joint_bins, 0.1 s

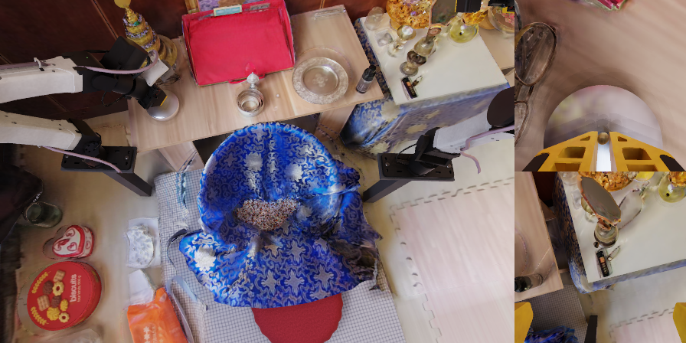R joints -12 77 97 -83 -5 -10, 278 -510 305, 46 0 -89, 0 -100 0, 94. L joints -44 64 31 -29 1 0, 184 290 61, 33 -32 -89, -69 -73 1, 6. Camera -298 -14 816, 32 1 -95, 3 -100 0

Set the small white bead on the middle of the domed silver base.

128 128 128 128 128 128 255 129 129 128 127 129 128 5
